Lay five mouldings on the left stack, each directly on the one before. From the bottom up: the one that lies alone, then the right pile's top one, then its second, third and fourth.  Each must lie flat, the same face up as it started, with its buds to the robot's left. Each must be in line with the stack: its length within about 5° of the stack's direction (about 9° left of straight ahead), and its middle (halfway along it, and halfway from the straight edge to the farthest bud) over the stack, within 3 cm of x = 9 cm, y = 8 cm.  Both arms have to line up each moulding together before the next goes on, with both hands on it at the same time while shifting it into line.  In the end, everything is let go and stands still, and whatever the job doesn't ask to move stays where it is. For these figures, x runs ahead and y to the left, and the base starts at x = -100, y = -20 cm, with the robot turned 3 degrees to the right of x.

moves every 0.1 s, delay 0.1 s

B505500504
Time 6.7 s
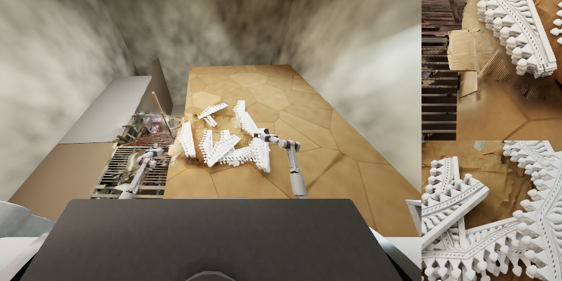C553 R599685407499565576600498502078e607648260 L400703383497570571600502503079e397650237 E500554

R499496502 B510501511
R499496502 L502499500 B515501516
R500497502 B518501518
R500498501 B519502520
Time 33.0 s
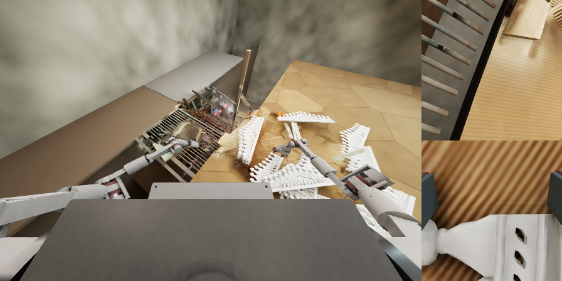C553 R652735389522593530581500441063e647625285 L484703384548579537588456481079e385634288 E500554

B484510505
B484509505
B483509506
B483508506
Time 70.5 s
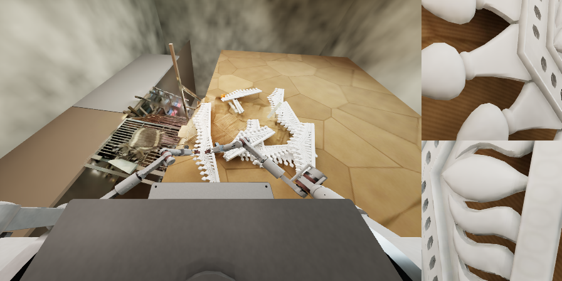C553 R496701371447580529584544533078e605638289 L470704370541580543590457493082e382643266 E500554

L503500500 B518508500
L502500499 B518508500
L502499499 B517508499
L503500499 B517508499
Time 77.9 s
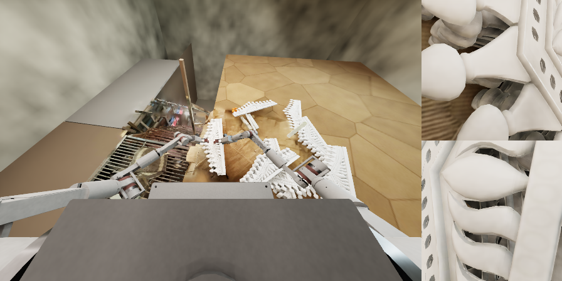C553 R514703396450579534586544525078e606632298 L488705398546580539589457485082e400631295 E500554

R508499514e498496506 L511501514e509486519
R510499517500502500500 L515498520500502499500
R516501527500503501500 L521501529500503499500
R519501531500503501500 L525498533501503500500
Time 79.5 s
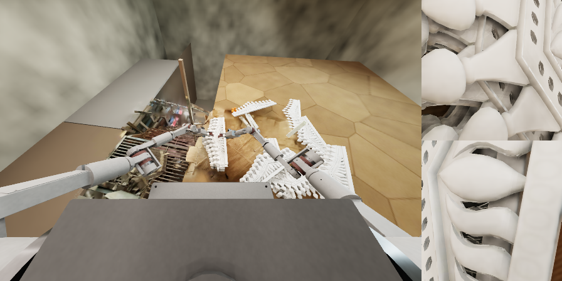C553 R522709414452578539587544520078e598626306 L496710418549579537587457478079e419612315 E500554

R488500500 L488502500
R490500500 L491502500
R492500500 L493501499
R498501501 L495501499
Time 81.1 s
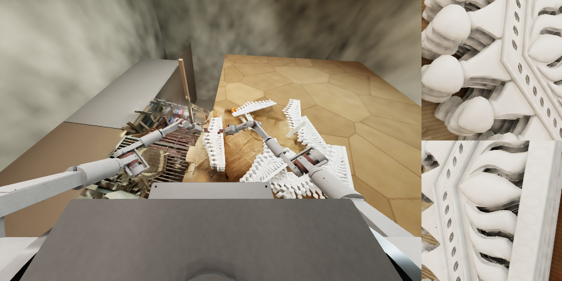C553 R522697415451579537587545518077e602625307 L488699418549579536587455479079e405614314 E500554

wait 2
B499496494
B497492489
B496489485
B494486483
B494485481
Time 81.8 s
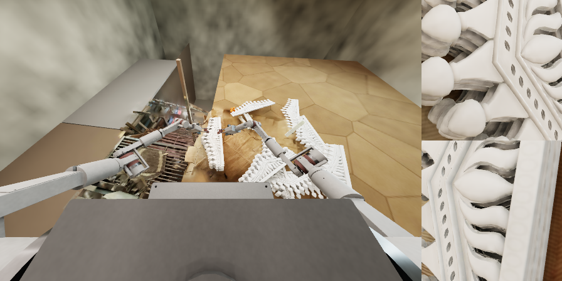C553 R521697414451579537587545519077e601625307 L487699418549579536587456479079e405614314 E500554

B493485481
B493485481
B493485481
B496484480
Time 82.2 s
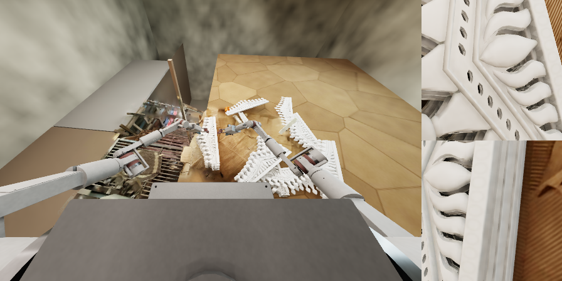C553 R521697414451579537587545519077e601625307 L487699418549579536587456479079e405614314 E500554

B499483480
B502483480
B503482479
B504482479
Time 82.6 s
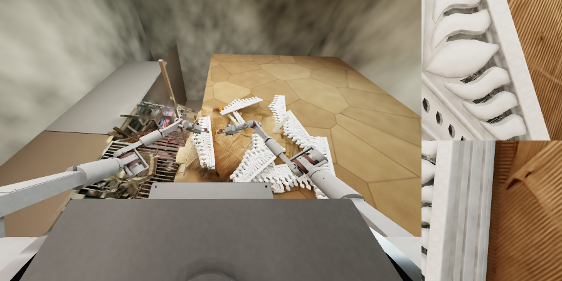C553 R521697414451579537587545519077e601625307 L487699418549579536587456479079e405614314 E500554

B505482479
B505482479
B505482479
B505482479
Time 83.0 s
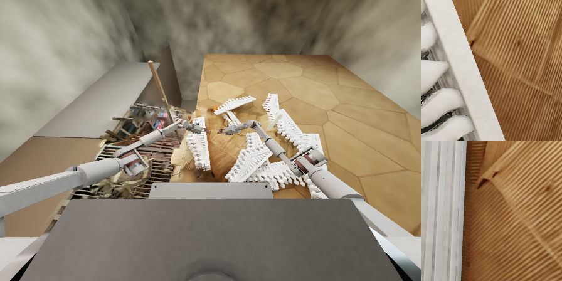C553 R521697414451579537587545519077e601625307 L487699418549579536587456479079e405614314 E500554

B505482479
B506482479
B506481479
B506481479
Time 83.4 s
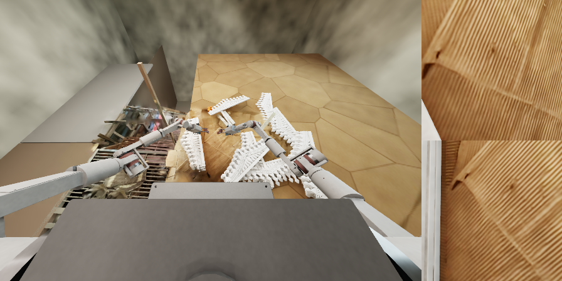C553 R521697414451579537587545519077e601625307 L487699418549579536587456479079e405614314 E500554

B505481479
B505482479
B505482479
B505482479
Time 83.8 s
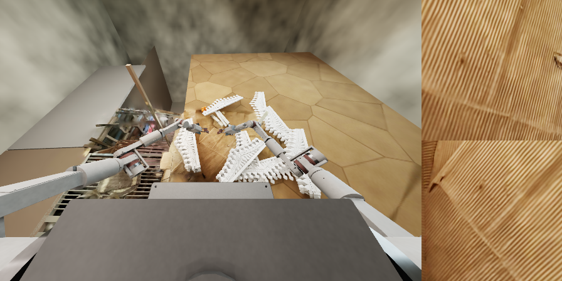C553 R521697414451579537587545519077e601625307 L487699418549579536587456479079e405614314 E500554

B505482479
B505482479
B506482479
B506482479
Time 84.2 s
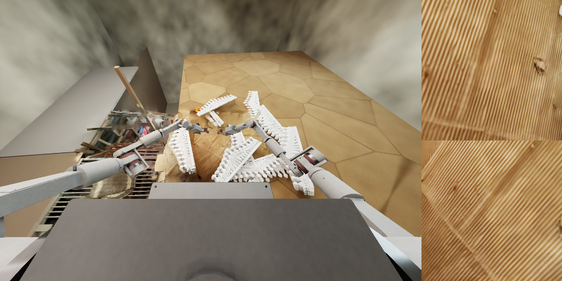C553 R521697414451579537587545519077e601625307 L487699418549579536587456479079e405614314 E500554

B506482479
B505482479
B505482479
B505482479
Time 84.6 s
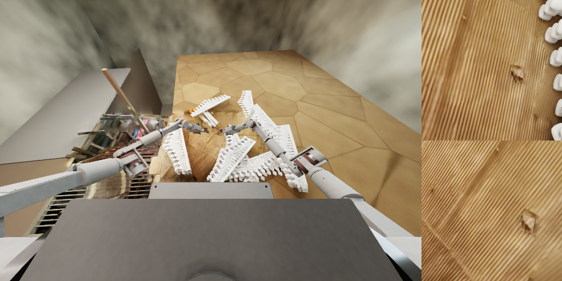C553 R521697414451579537587545519077e601625307 L487699418549579536587456479079e405614314 E500554

B505482478
B506482479
B506482479
B505486484
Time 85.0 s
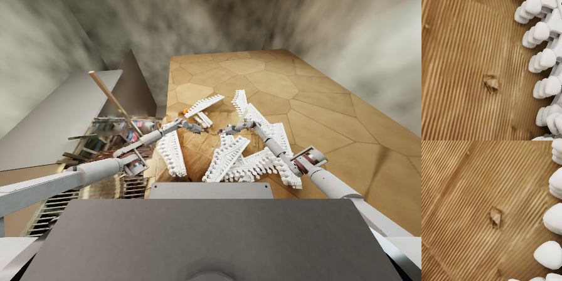C553 R521697414451579537587545519077e601625307 L487699418549579536587456479079e404614314 E500554

B503491490
B502495495
hold
hold
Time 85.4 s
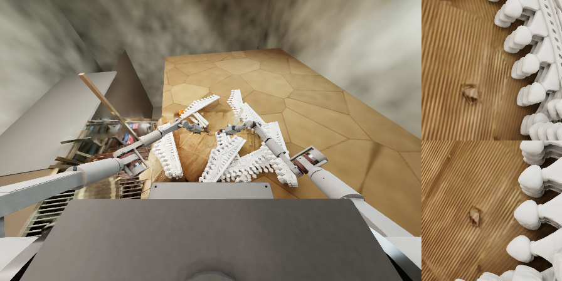C553 R521697414451579537587545519077e601625307 L487699418549579536587456479079e404614314 E500554

hold
hold
R501501495499501501500 L502501497500502500500
R502501491498503501500 L504501494500503500500
R505503475494508502500 L509502484500508500500
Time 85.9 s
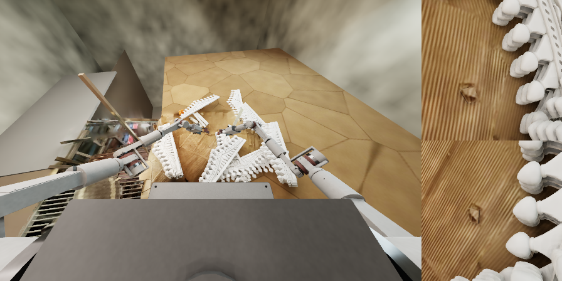C553 R522698413452579537587546516077e604627304 L488699417550579535587456477079e404614314 E500554

R508504460491512503500 L514503474500513500500
R511505454490514503500 L516503471500514500500
R511505452489514504500 L517503469500515500500
R510505451489514504500 L517503468499515500500
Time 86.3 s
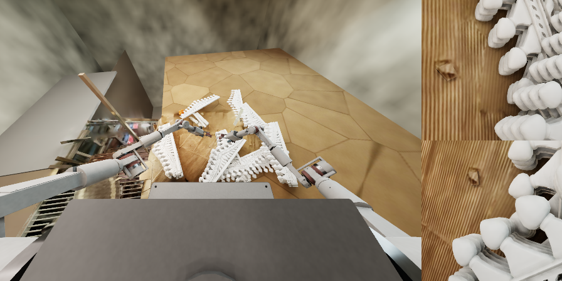C553 R526699394455582534585551490077e612633294 L496700404556579523579456458079e404615313 E500554

R511505451489515504500 L517503468499516500500
R510505451489515504500 L517503469500516499500
R510505450489515504500 L517502469500515499500
R509506455490513504500 L515504472500514500500
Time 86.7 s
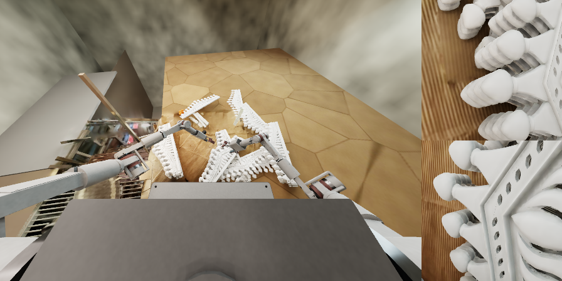C553 R530700373457585530576552461077e618640280 L503701391560579508567455440079e407616313 E500554

R508508459491512503500 L515507474500513500500
R505512475495507502500 L510511484500507500500e514505496
R502517490498502501500 L505515494500502500500e513505496
R501513496 L503512496
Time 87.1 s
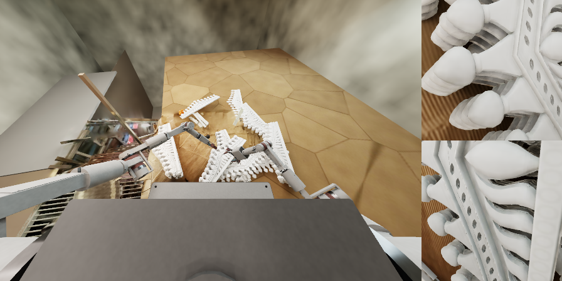C553 R533705362458586527569550448077e621643271 L507706383561580501559456432079e411616313 E500554

R500507499 L501506499
R500503500 L500503500
hold
hold
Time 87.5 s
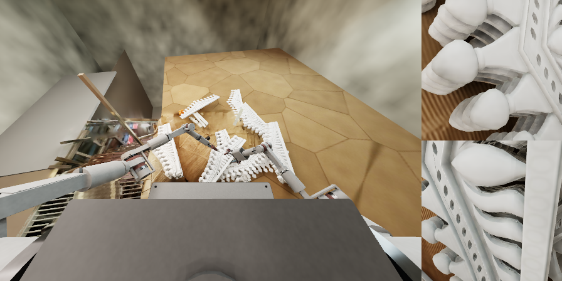C553 R533706362458587527569550447077e621643270 L507708382561580500559456432079e413617312 E500554

hold
R499503500 L501504499
R498505501 L502507499
R498508501 L504511497
R498511501499501500500 L505514497
R498510501 L504512497
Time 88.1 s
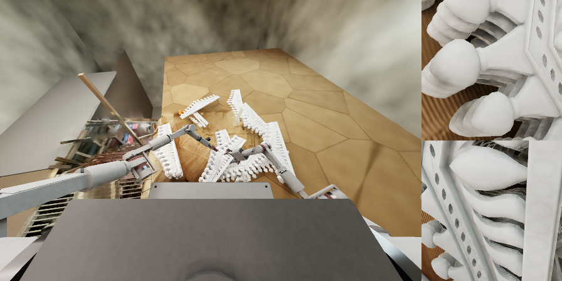C553 R533709362458587527568550447077e620644270 L509712382561580500559456432079e415617312 E500554

R498507501 L502508498
R498504502 L502505498
R497502502 L503502497
R495501503 L505500496
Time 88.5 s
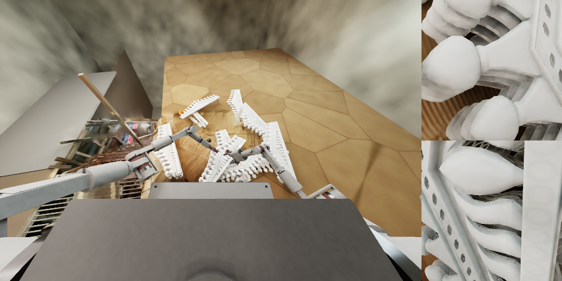C553 R532711363458587527568549446077e618644270 L510714381561579500559455432079e417617312 E500554

R494500504 L505500496
R494498504 L505499496
R494496505 L506497495
R495496505 L505498495
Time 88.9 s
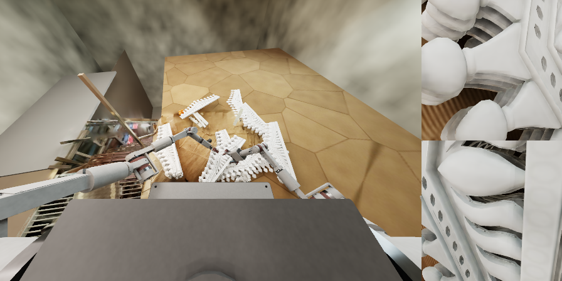C553 R531712364459588526569548446079e616644272 L511713381560580502559457432080e417618311 E500554

R496497503 L505499496
R497498502 L504499497
R497499502 L503500497
R497499502501500500509 L503500497
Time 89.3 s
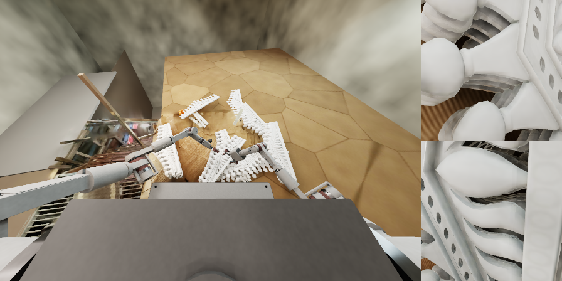C553 R530712364460588525570547446080e616644273 L511713381560580502559457432081e416618311 E500554

R498498501 L503500497
R498498501 L503500497
R497498501 L503500497
R498498501 L503500497
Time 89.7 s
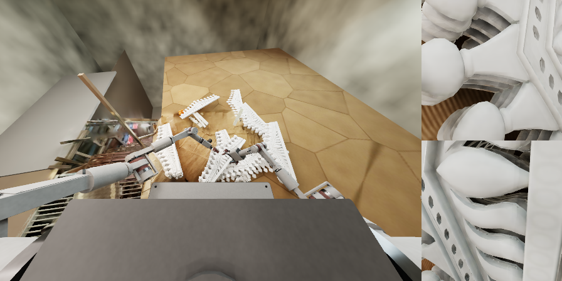C553 R530712364460588526569547446082e616644273 L511713381560580502559457432082e416618311 E500554

R498499502 L503500497
R498499502 L503500498
R498498501 L503500498
R498498502 L502500497
R498498502 L503499497
R498498501 L503500498
R498498502 L502500498
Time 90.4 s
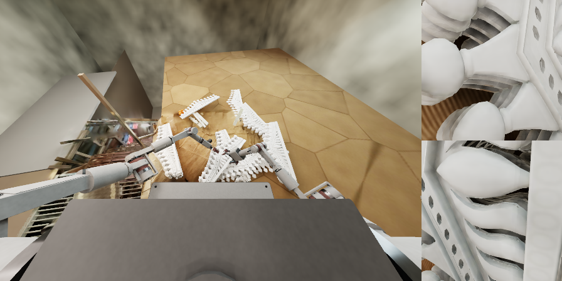C553 R530712363460588526569547446082e616644273 L511713380560580502559457432082e416618311 E500554

R498498502 L502500497
R498498502 L503500497
R498498501 L503500497
R498498502 L502500498
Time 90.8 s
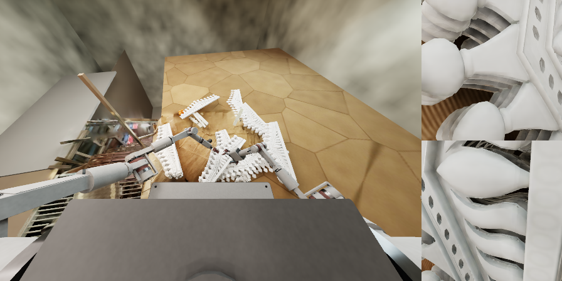C553 R530712363460588526569547446082e616644273 L511713380560580502559457432082e416618311 E500554

R498496502 L503498498
R498494502 L503495497
R497486502 L502488498
R498480502 L502482498
R498477502 L502479498
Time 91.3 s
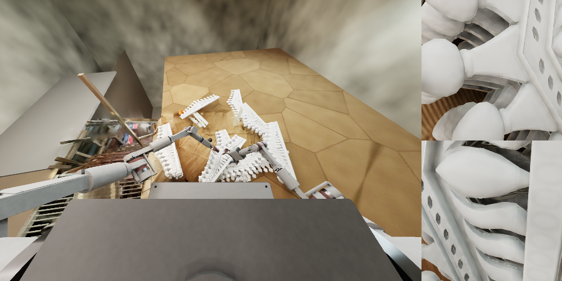C553 R530708363460588525569547445082e616643274 L511708380560580502559457432082e413618311 E500554

R498475502 L502478498
R498480503 L502483498
R498486503 L502489498
R498493502 L502495497e502504497
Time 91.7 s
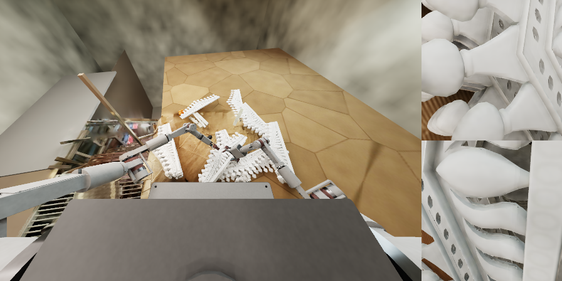C553 R530700363460588525569547445082e617642275 L511701381560580502559457432082e410618311 E500554

R498497502 L503499497e504504496
R498498502 L504500497
R498498502 L503500498
R498498502 L503500498
